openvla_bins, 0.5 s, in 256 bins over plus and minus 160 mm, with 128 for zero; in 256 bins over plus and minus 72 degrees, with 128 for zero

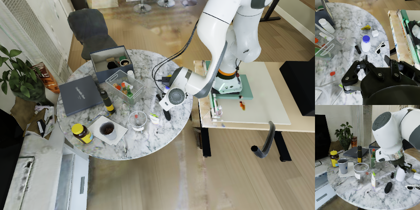R 104 -60 979, 7 -8 99, 100 5 -7, 65. Camera 967, 0 -54 -84

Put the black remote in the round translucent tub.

123 202 151 137 104 99 183
